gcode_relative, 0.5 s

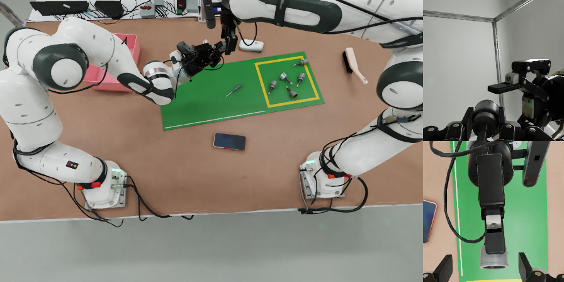R 414 -59 384, -1 8 -100, 99 12 -1, 76. L 424 -46 366, 14 -83 54, -9 54 84, 32. Camera -174 26 1018, 31 -2 -95, -4 -100 1

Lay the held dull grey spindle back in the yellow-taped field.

T1 G91 G1 X0.3 Y-0.5 Z0.3 A-0.1 B0.1 C0.0 S75.8
T2 G91 G1 X0.0 Y0.0 Z0.0 A0.0 B0.0 C0.0 S0.2
